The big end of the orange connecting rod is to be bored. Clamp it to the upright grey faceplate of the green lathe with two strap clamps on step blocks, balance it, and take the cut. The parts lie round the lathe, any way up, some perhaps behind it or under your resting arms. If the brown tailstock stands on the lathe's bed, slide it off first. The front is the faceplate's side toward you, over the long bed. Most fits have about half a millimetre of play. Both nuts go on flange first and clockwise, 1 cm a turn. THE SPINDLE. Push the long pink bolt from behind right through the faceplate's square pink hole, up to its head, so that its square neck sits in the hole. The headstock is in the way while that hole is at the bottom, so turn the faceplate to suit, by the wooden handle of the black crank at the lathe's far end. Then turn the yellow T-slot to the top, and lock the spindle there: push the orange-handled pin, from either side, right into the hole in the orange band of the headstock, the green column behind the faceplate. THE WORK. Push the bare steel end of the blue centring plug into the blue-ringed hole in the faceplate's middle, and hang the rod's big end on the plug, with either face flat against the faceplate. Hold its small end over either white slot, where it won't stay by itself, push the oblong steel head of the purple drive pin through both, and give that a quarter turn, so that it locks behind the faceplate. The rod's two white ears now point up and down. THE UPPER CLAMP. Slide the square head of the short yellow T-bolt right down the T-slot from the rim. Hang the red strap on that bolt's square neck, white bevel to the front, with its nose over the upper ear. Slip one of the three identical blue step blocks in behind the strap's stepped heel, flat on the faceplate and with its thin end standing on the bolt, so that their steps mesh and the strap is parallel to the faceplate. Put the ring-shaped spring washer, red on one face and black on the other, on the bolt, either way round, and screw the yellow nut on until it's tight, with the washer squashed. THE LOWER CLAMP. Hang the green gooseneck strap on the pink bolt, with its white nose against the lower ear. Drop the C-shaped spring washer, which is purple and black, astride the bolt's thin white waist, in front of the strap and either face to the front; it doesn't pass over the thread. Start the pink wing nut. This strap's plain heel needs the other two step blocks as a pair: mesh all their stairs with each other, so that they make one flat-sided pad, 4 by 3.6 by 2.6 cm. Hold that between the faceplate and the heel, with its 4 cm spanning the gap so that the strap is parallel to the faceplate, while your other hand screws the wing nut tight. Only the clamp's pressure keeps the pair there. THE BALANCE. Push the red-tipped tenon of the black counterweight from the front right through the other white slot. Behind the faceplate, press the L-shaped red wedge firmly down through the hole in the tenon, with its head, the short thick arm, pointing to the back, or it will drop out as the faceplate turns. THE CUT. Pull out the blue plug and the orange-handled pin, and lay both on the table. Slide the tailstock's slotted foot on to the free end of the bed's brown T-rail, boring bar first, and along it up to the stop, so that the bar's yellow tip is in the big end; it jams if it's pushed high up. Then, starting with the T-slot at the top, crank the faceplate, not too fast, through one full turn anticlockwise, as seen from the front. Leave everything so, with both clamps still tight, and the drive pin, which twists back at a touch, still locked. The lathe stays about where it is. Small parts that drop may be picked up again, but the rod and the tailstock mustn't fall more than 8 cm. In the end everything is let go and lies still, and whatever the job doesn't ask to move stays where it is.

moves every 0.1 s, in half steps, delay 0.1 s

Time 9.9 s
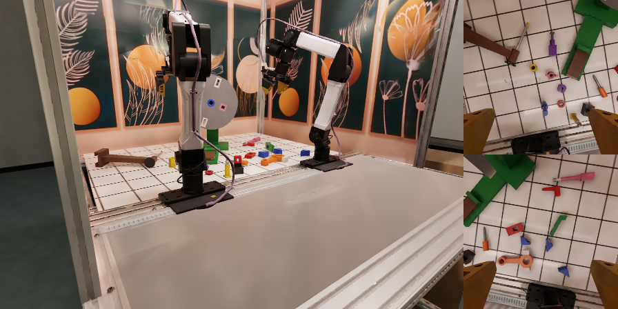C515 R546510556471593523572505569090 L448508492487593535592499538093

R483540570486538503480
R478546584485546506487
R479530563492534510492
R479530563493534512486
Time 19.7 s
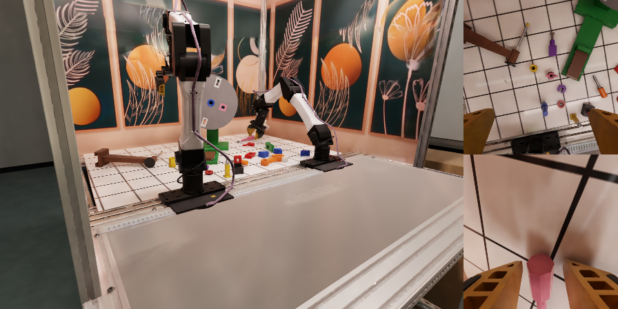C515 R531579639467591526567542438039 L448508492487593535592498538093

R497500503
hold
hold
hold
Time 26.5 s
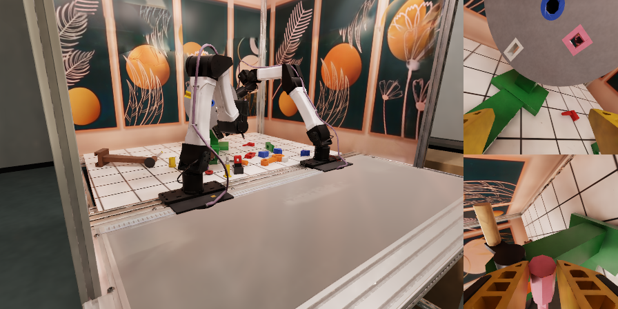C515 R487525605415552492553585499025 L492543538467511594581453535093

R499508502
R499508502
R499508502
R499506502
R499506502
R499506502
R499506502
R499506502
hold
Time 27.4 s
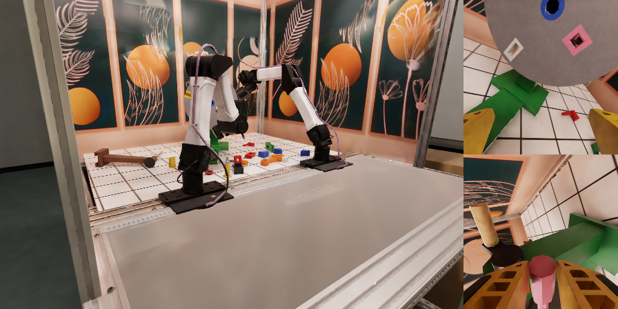C515 R487526605415553491553585498025 L492543538467511594581453535093

hold
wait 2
R500494498
R496492493502502500490
R496490491
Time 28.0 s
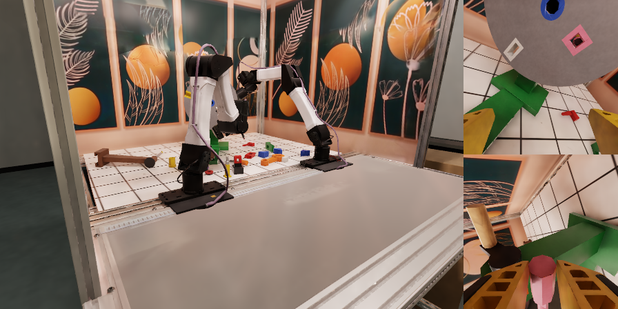C515 R487527605416553491553585498025 L492543538467511594581453535093

R498490490
R504492491503502497490
R507492494505504497490
R510488498505504497490
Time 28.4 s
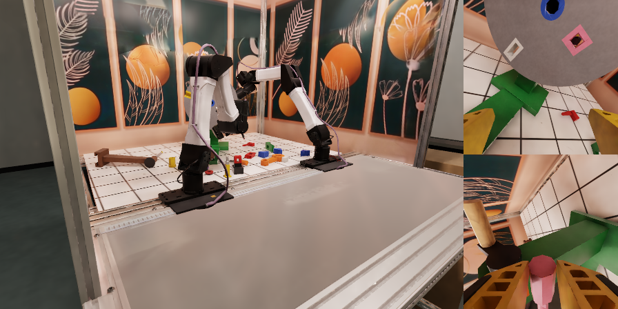C515 R485527604416553490554584498025 L492543538467511594581453535093

R508486498506504499490
R508480498506502500490
R508480498
R508478498
R508478498
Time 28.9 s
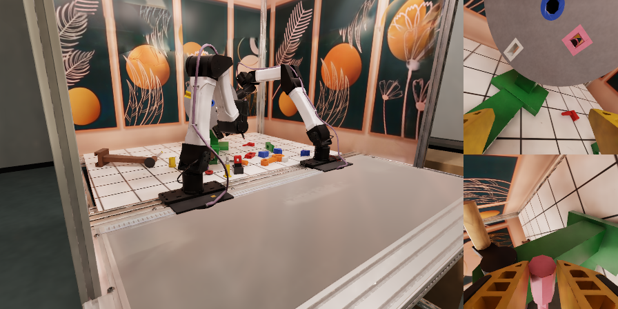C515 R485529604417554491555584497025 L492543538467511594581453535093

R507476496
R507476496
R505480497
R502488500
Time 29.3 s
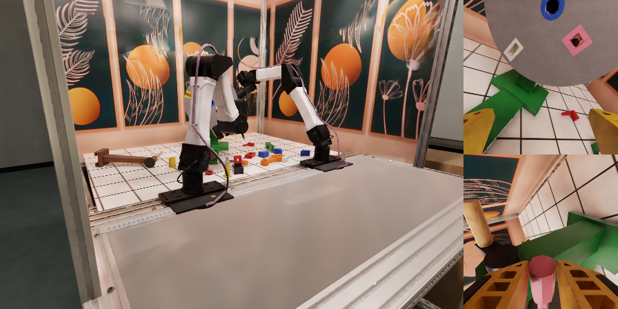C515 R486527603416554492555584498025 L492543538467511594581453535093

hold
R500508502
R500508502
R499506502
R499506502
R500506502
R500506502
R500506502
R500506502
R500506502
R500506502
R499506502
R500506502
R500506502
R500508500
R500512500
R500512498
R500510500
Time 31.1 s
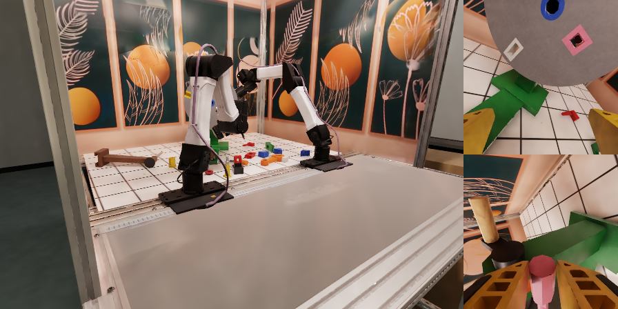C515 R486526603416554492554584499025 L492543538467511594581453535093

R498504499
R498500499
R499500496
R498498492
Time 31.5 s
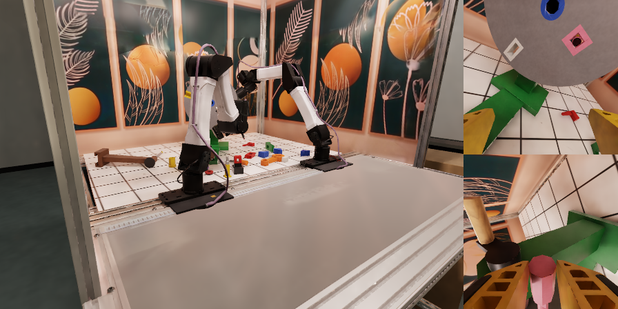C515 R487527603417555492555584498025 L492543538467511594581453535093

R497494488
R498488484
R498480486
R497470486505502505490
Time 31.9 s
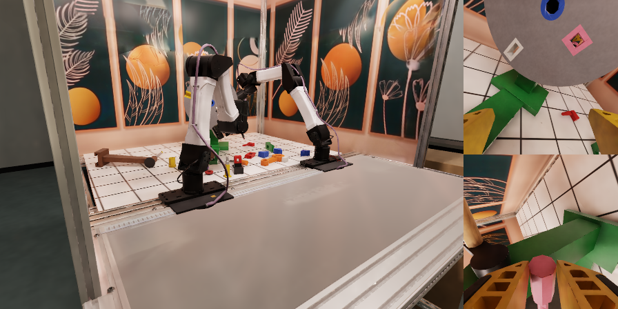C515 R487531602418556491556583497025 L492543538467511594581453535093

R495460489506502507490
R495460489505502505490
R497462488505502505490
R497464488503502505490
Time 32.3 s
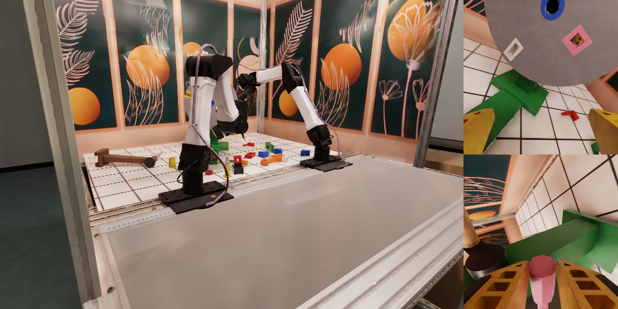C515 R487531602418556491556583497025 L492543538467511594581453535093

R498466490
R498474490
R496490491
R496502493
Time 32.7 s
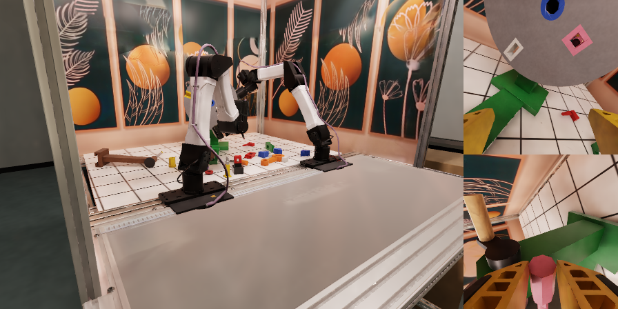C515 R487526602416554495554584500025 L492543538467511594581453535093

R498506492
R498506492
R498506492
R498506492
R498506492
R499506494
R499504494
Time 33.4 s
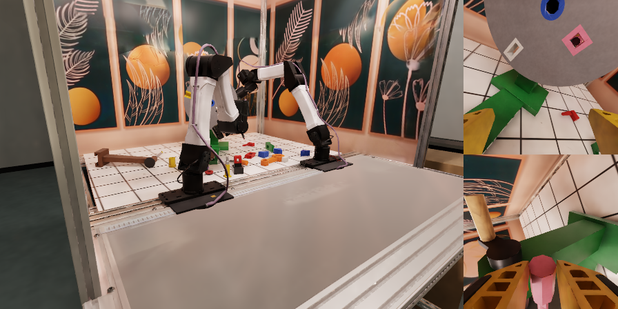C515 R487526602416554495554584499025 L492543538467511594581453535093

R499504494
R499504494
R499504494
R499504494
R499504494
R499504494
R499504494
R499504494
R500502500
R501502506
R502502508
R501500506
R501500504
R500500500
R497502497
R498500492
R497502488
R499502490
R499502490
R499500490
R499498490
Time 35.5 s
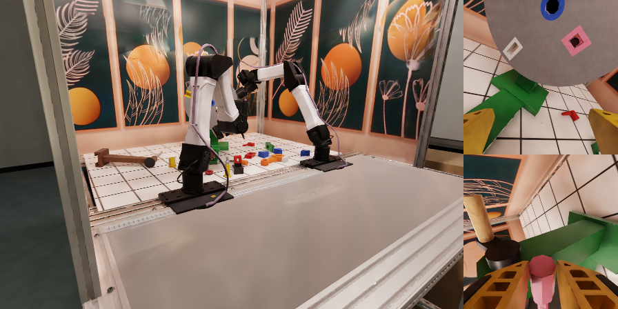C515 R487527602416554495554584498025 L492543538467511594581453535093

R499498490
R499498490
R499498490
R499498490
R501498496
R500500502
R502500508499498502490
R501500512
R501500512
R501500512
R501500512
R501500512
R501500512
R503502514
R504500517
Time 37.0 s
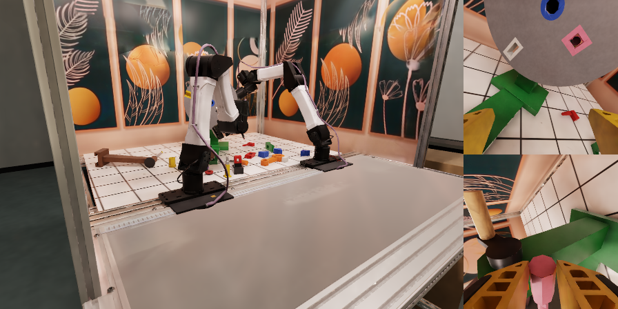C515 R486527601415552491553585498025 L492543538467511594581453535093

R507498519504506499490
R507498519504506501490
R504498517504506501490
R504498515504506501490
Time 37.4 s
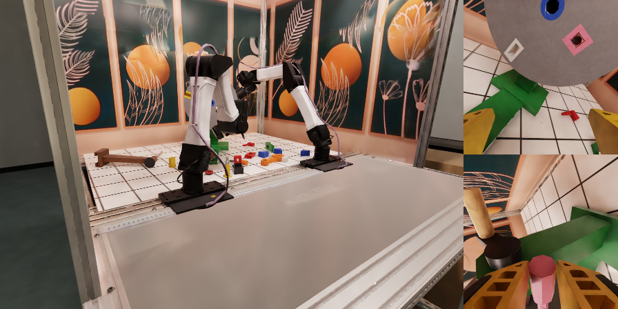C515 R486527600415552489553585498025 L492543538467511594581453535093

R504498515504506501490
R504498515504506501490
R504498515504506501490
R503500514504504499490
R502500510
R501502506
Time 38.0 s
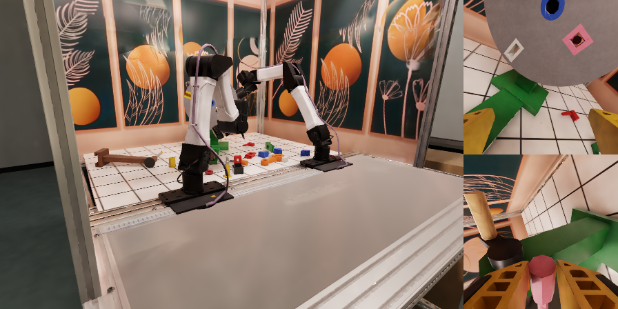C515 R486526602415552491552585498025 L492543538467511594581453535093

hold
hold
hold
hold
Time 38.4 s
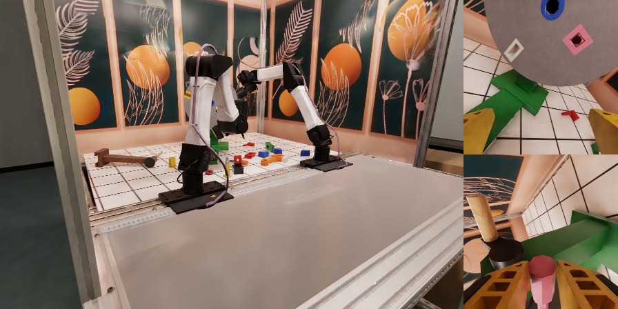C515 R486526602415552492552585498025 L492543538467511594581453535093

hold
hold
hold
hold
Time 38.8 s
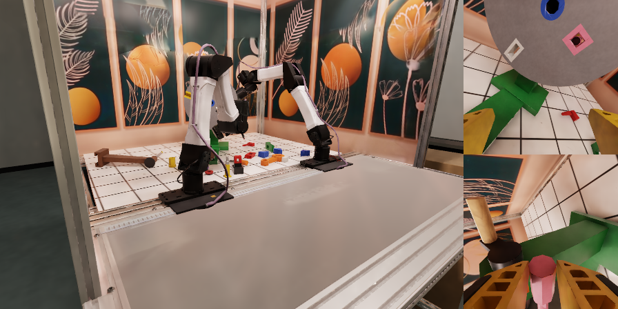C515 R487527603415552493553585498025 L492543538467511594581453535093

R501500496
R501500496498498500490
R501500496
R501500496
R501500496
R501500496
R501500496
R501500496
R500500494
R501498496
R501498496
R501498496
R499498496
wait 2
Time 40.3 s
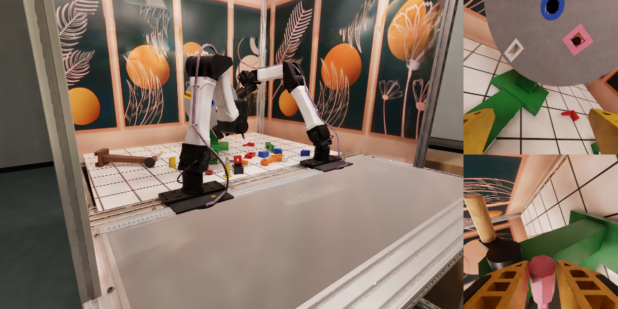C515 R487527602415552492553585498025 L492543538467511594581453535093

R497498495
R496498491498498500490
R496500491
R496500491
R495500489
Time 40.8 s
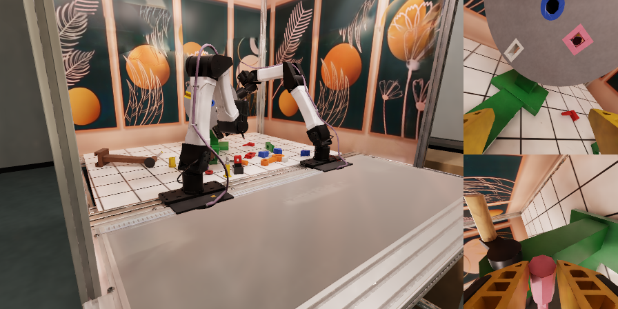C515 R487527602415552491552585498025 L492543538467511594581453535093

R495500487498496500490
R492502484
R491502480498494499490
R491502482
R493502481
